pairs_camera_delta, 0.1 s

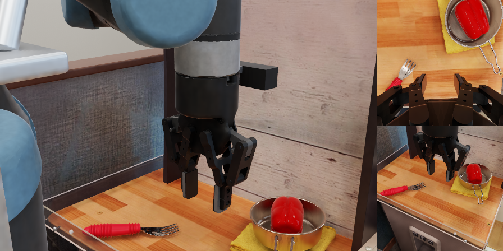R 21 84 579, 0 95 31, 71 22 -67, 45. Camera 354, 0 -95 -31

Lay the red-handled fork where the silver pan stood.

position x=-69 y=+0 z=+29 rotation rx=+0.0 ry=+23.4 rz=+7.5 grip=+1
